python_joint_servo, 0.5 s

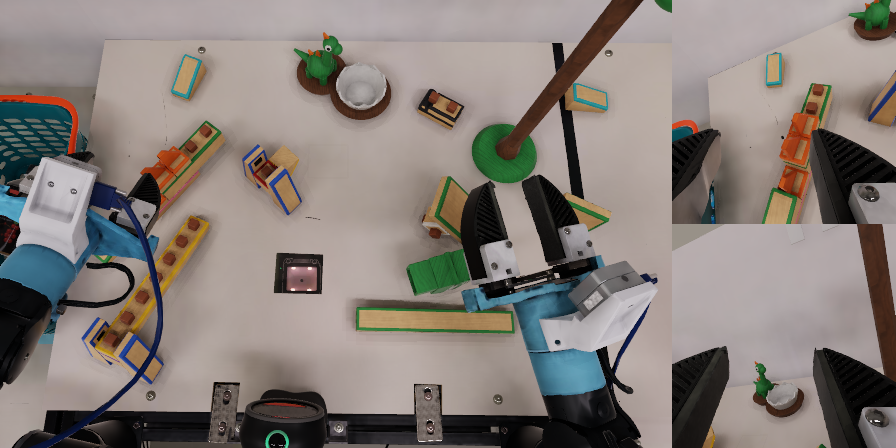R joints 31 48 -7 25 -47 -1, 282 -195 243, 96 25 11, 27 -91 -32, 54. L joints -12 59 -31 22 11 -4, 329 248 164, 84 -7 -54, -27 -92 -29, 58. Camera 117 -22 690, 28 1 -96, 1 -100 0
right.servo_j([0.548, 0.846, -0.117, 0.433, -0.812, -0.015])
right.gripper.move(0.054)
left.servo_j([-0.204, 1.031, -0.546, 0.387, 0.185, -0.066])
left.gripper.move(0.058)

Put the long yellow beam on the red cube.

right.servo_j([0.577, 1.059, -0.128, 0.194, -0.813, 0.067])
left.servo_j([-0.255, 1.028, -0.673, 0.210, 0.583, 0.038])
left.gripper.move(0.057)
